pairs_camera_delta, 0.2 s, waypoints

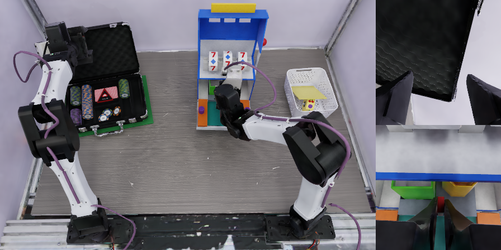R 133 -113 1036, 5 -64 76, 100 3 -4, 8. L -355 -291 1030, -16 -46 87, -13 -87 -48, 71. Camera 970, -2 -49 -87

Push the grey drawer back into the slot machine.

R: position x=-1 y=-11 z=+6 rotation rx=-0.1 ry=-0.2 rz=-0.5 grip=-7 | L: position x=+0 y=+0 z=+0 grip=+1
